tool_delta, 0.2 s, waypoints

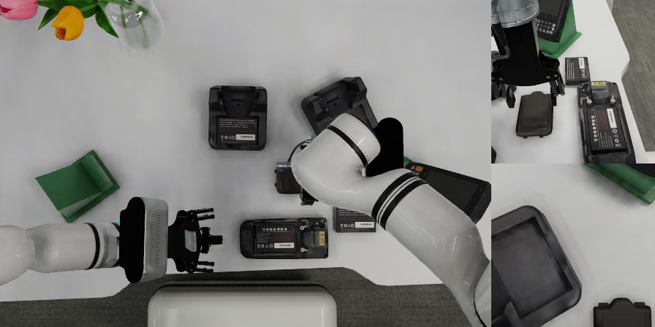R 104 841 65, 1 100 0, 1 0 -100, 60. L -45 780 -39, 71 71 0, 0 0 -100, 0. Camera 878, 0 99 10, 100 0 0

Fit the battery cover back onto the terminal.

R496502504500499500501 L500500500500500500500
